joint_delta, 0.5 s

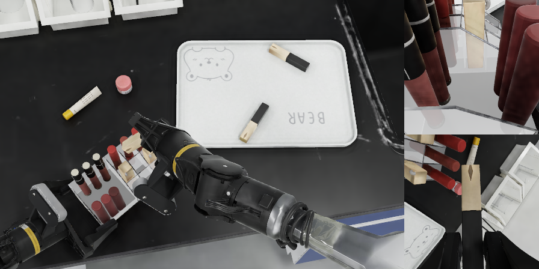R joints 50 99 -74 -40 29 -60, 355 21 211, 72 32 -61, 32 62 71, 16. L joints 10 118 -28 73 -63 -9, 312 167 27, 47 -78 -41, -85 -52 1, 93. Camera 0 8 968, 41 -7 -91, -17 -99 0

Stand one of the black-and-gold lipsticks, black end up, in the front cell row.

R592520536268535360484 L500500500500500500493
